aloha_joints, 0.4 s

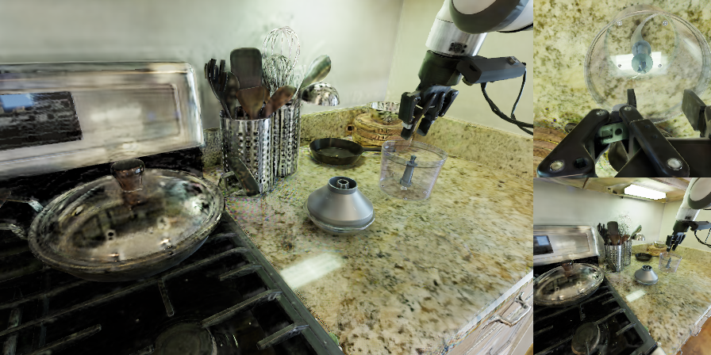R joints -9 12 3 -124 -1 148 -4, 605 -61 147, 18 -2 -98, 2 100 -2, 48. Camera 215 506 345, 79 -41 -46, -46 -89 1
[-0.154, 0.203, 0.056, -2.172, -0.021, 2.576, -0.074, 0.54]

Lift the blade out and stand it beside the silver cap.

[-0.180, 0.211, 0.061, -2.148, 0.019, 2.542, -0.140, 0.55]
